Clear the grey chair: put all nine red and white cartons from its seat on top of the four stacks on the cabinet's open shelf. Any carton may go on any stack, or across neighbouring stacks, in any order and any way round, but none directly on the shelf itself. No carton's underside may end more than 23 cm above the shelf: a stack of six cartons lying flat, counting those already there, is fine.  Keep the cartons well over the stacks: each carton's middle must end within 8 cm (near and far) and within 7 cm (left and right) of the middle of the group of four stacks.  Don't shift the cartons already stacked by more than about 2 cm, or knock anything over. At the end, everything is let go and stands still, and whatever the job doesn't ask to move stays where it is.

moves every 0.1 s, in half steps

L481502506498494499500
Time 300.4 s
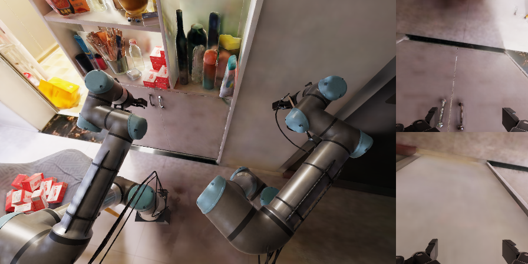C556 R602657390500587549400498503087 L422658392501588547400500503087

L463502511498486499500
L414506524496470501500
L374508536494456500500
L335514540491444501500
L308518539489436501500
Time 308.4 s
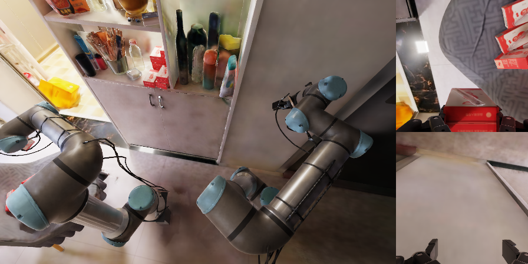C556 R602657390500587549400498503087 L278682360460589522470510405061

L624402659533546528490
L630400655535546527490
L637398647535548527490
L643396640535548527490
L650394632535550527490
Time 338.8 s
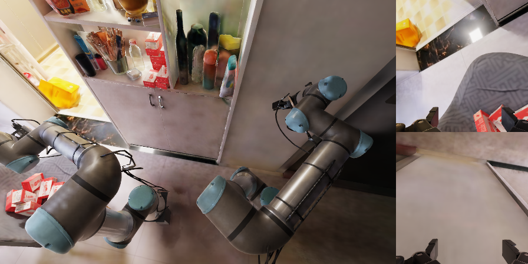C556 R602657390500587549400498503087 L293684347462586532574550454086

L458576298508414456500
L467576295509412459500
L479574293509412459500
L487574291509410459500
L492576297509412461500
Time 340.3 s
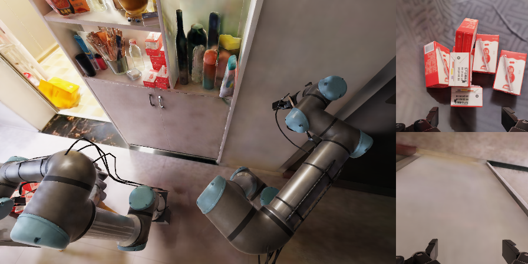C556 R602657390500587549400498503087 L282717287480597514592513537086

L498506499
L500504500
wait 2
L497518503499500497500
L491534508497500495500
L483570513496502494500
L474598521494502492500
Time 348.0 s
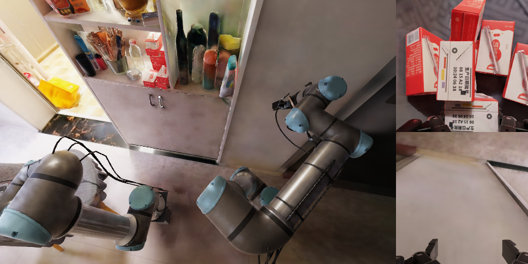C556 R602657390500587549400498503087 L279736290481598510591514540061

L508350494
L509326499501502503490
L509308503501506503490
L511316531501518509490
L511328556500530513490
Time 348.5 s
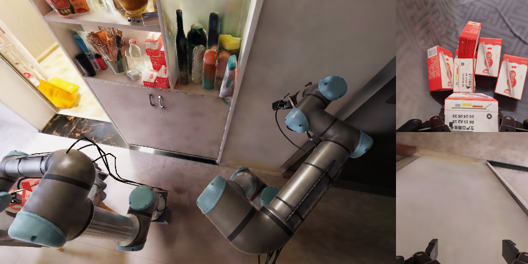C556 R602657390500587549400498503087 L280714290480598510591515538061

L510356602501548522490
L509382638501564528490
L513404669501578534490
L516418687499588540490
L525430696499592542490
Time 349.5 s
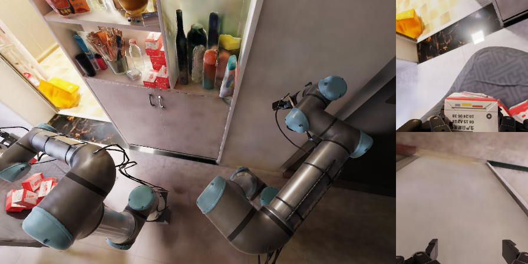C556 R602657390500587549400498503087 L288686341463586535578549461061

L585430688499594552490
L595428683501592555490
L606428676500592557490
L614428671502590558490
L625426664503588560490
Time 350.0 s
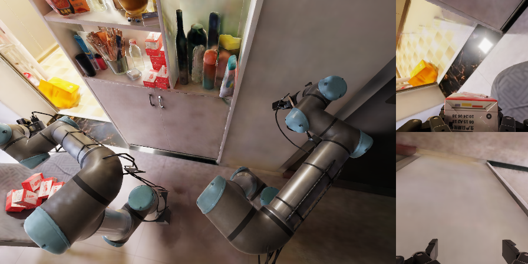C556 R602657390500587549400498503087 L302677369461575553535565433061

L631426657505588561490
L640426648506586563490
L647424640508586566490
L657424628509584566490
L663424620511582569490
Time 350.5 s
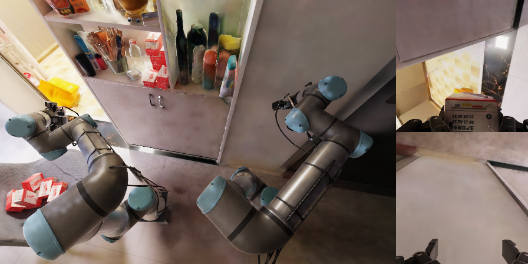C556 R602657390500587549400498503087 L323666391467562572480570431061

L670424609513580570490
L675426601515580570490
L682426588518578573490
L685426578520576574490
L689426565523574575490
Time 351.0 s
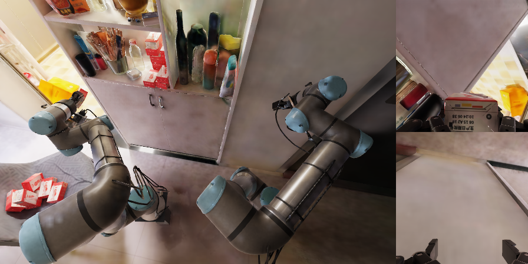C556 R602657390500587549400498503087 L348656406481546587432557455061

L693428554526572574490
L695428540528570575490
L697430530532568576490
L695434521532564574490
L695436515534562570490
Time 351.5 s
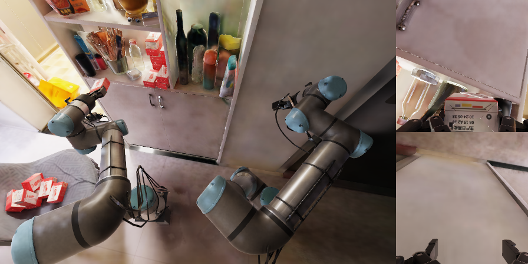C556 R602657390500587549400498503087 L377646413500529596405528491061

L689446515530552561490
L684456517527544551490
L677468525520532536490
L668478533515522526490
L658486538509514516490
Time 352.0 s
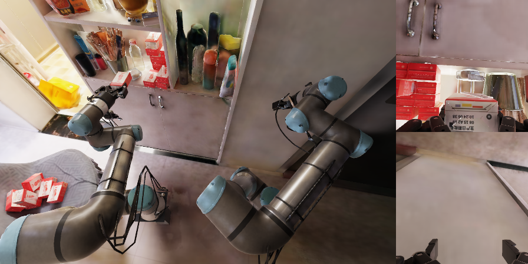C556 R602657390500587549400498503087 L405641417515519597401504514061

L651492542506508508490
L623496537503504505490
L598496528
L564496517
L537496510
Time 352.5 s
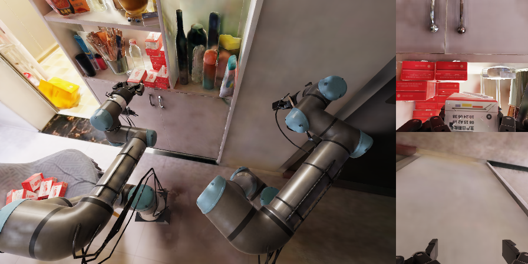C556 R602657390500587549400498503087 L421641422517518597401501517061

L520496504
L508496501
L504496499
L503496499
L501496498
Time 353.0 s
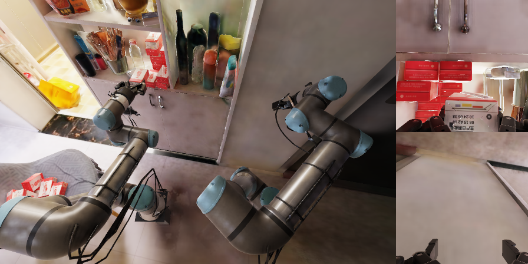C556 R602657390500587549400498503087 L424641423517518597401501517061

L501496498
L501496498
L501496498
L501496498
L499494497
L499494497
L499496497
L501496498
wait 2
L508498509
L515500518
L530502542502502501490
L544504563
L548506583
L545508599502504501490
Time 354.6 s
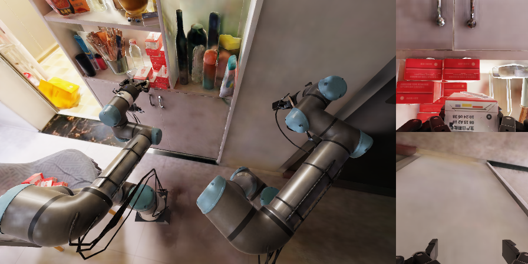C556 R602657390500587549400498503087 L428641428517518597402500517061

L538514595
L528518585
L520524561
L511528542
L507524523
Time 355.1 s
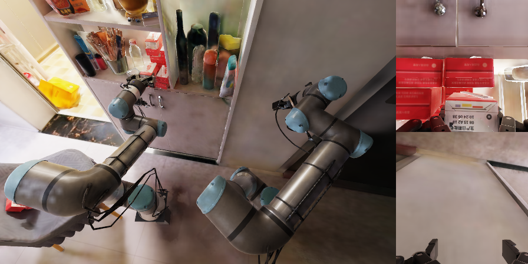C556 R602657390500587549400498503087 L433644441519517597402500519061

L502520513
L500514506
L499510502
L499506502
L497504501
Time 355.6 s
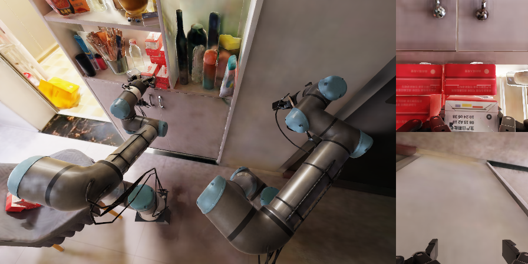C556 R602657390500587549400498503087 L433646442519517597402500519061

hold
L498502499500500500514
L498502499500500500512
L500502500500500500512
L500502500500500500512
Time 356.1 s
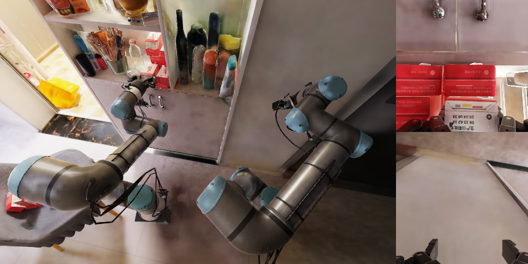C556 R602657390500587549400498503087 L433646442519517597402500519067

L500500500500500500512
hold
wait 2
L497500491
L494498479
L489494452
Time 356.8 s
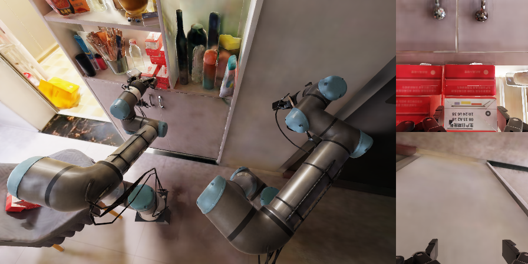C556 R602657390500587549400498503087 L433646441519517597402500519073

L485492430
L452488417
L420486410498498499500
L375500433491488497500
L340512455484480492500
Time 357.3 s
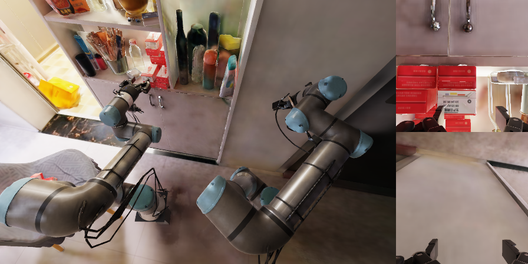C556 R602657390500587549400498503087 L426645431518517597402500518073

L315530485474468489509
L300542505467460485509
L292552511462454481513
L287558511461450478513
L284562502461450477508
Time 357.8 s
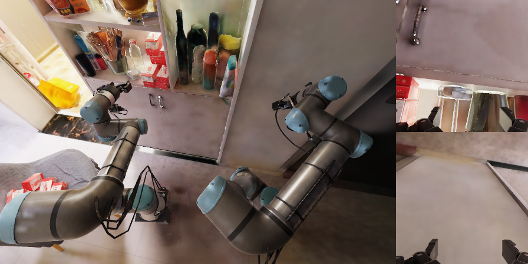C556 R602657390500587549400498503087 L394651430500534594401510496083

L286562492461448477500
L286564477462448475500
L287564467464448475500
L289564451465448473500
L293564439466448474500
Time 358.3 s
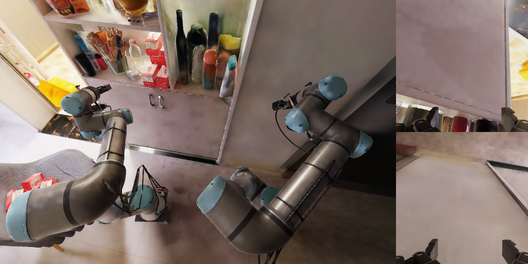C556 R602657390500587549400498503087 L366660428483551584406518470086

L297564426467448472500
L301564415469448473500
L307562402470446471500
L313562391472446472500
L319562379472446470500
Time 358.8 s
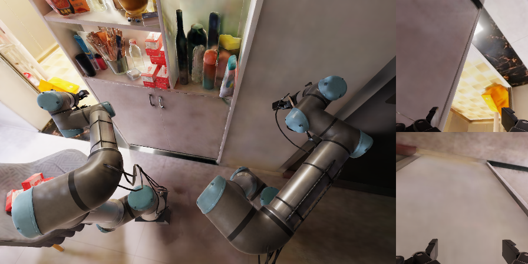C556 R602657390500587549400498503087 L336669416470567568421523443086

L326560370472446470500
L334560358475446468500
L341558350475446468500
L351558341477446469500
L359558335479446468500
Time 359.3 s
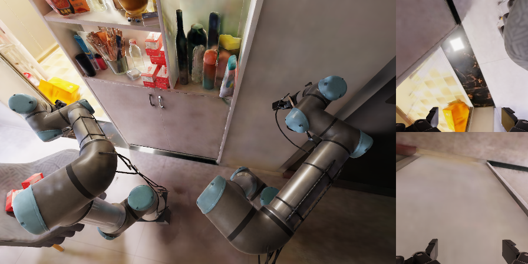C556 R602657390500587549400498503087 L308679393466582547447524419086

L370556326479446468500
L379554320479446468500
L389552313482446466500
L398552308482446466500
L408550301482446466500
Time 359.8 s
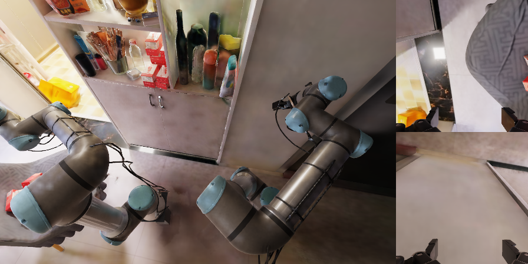C556 R602657390500587549400498503087 L290687367470591528476522405086

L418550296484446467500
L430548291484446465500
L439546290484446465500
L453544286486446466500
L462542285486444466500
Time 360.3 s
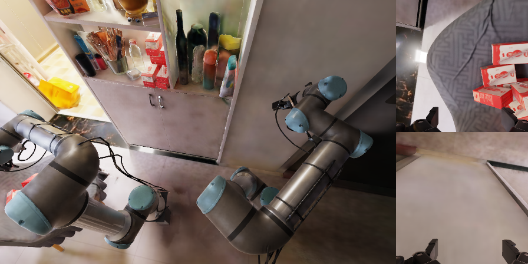C556 R602657390500587549400498503087 L280694336481597513507515401086

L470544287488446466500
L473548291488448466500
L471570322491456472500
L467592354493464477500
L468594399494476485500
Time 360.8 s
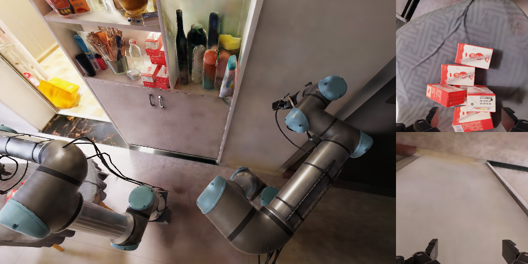C556 R602657390500587549400498503087 L276701309494600505531507405086

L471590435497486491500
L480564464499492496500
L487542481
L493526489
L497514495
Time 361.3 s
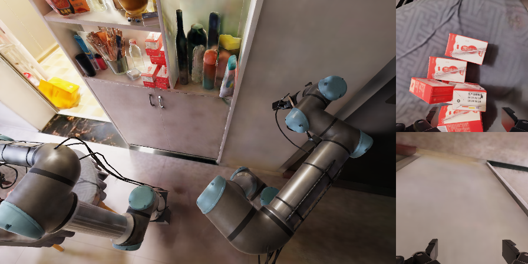C556 R602657390500587549400498503087 L273712301497600503537504407086

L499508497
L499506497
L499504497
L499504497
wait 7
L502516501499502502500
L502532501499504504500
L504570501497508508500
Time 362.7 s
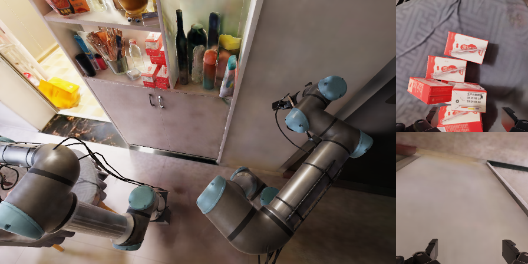C556 R602657390500587549400498503087 L272714301497600504537505407086

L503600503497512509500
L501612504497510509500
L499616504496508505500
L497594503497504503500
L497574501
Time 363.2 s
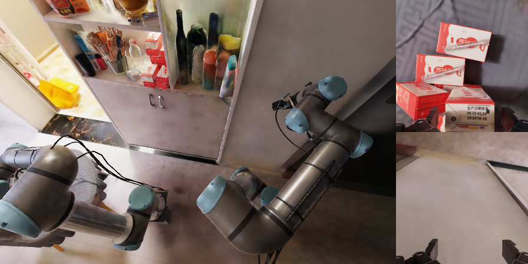C556 R602657390500587549400498503087 L272729301493600503533505406086

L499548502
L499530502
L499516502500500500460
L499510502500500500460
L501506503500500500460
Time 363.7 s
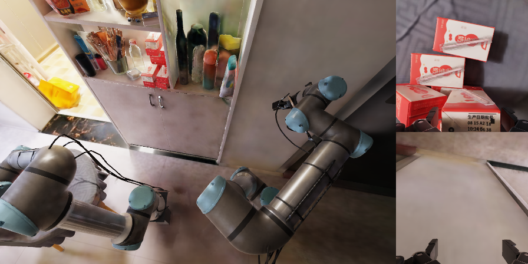C556 R602657390500587549400498503087 L272734301493600502533504406081

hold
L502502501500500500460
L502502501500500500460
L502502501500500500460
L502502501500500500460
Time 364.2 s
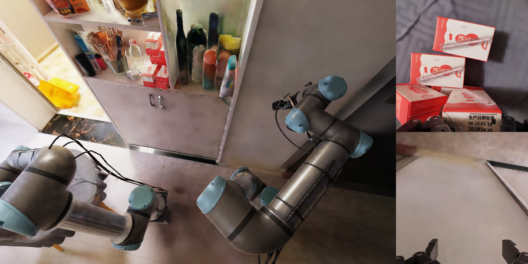C556 R602657390500587549400498503087 L272734301493600502533505406061

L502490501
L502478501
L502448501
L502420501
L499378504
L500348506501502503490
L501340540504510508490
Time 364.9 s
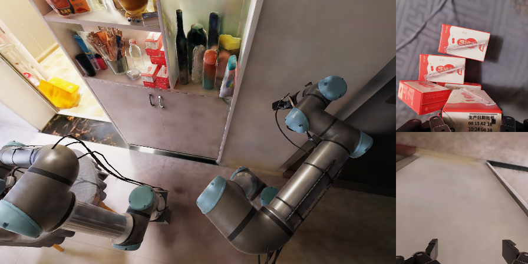C556 R602657390500587549400498503087 L272724301493600502533504406061

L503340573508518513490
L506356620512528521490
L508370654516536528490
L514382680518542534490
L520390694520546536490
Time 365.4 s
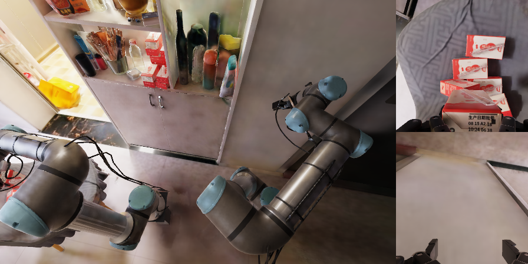C556 R602657390500587549400498503087 L272701319483598510517513402061

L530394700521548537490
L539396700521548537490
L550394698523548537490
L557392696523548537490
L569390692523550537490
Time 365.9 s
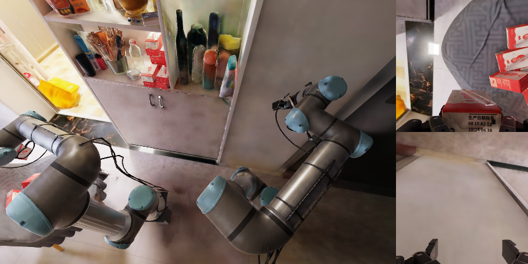C556 R602657390500587549400498503087 L278686349469591527489525404061

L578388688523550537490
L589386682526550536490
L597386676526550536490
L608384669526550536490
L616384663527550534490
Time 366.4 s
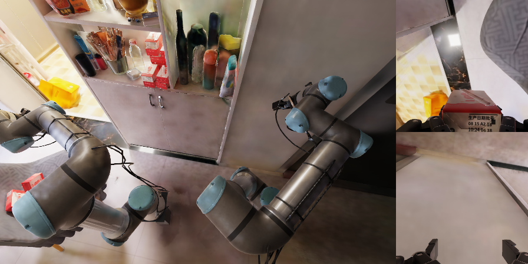C556 R602657390500587549400498503087 L291670376463580547460532414061

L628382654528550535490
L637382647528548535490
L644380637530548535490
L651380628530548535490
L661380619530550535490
